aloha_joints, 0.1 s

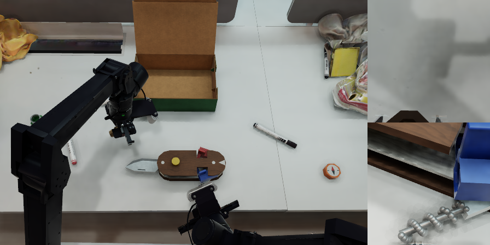R joints 72 87 20 22 37 31, 194 -51 14, 73 32 -61, 42 -91 1, 0. L joints -24 123 107 -79 -10 44, 372 175 70, -6 18 -98, -93 -38 -1, 25. Camera -2 -2 848, 46 -1 -89, 1 -100 1
[-0.413, 2.145, 1.864, -1.378, -0.170, 0.765, 0.29, 1.254, 1.523, 0.342, 0.377, 0.652, 0.537, 0.00]

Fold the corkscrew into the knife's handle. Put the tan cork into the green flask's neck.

[-0.342, 2.030, 1.766, -1.321, -0.077, 0.740, 0.00, 1.251, 1.673, 0.469, 0.400, 0.783, 0.628, 0.00]
